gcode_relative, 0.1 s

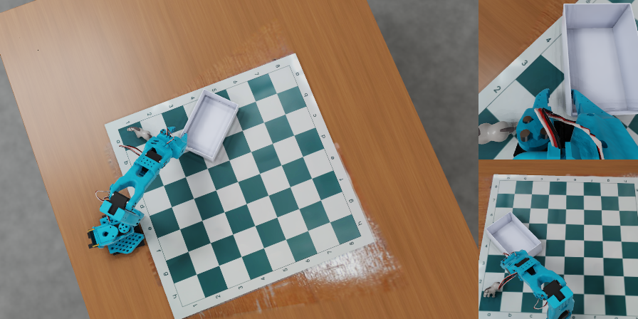R 184 181 37, 46 41 -79, 69 -72 3, 25. Camera 218 -160 1498, 6 16 -99, 95 -32 0

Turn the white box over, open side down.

G91 G1 X2.9 Y3.1 Z-3.5 A0.2 B-0.2 C0.0 S23.9
